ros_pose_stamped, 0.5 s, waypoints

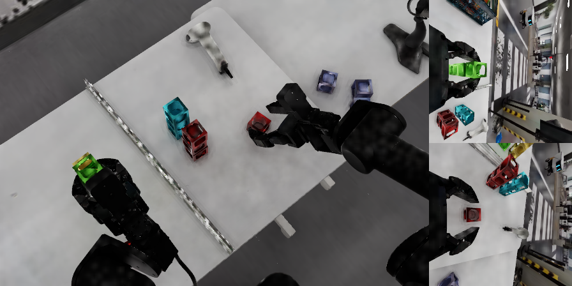R 458 -392 55, 69 15 -70, 21 -98 0, 74. L 530 20 260, 87 2 -50, 3 -100 0, 44. Camera 153 16 1167, 28 -23 -93, -64 -77 0
right_pose: {position: {x: 0.4579, y: -0.3920, z: 0.0546}, orientation: {x: -0.918, y: -0.099, z: -0.382, w: 0.040}}
right_gripper: {position: 0.0742}
left_pose: {position: {x: 0.5302, y: 0.0203, z: 0.2599}, orientation: {x: -0.866, y: -0.010, z: -0.500, w: 0.008}}
left_gripper: {position: 0.0443}

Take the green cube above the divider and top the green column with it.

right_pose: {position: {x: 0.4565, y: -0.3919, z: 0.0235}, orientation: {x: -0.919, y: -0.098, z: -0.380, w: 0.040}}
right_gripper: {position: 0.0222}
left_pose: {position: {x: 0.5295, y: 0.0198, z: 0.2489}, orientation: {x: -0.867, y: -0.006, z: -0.498, w: 0.005}}
left_gripper: {position: 0.0675}
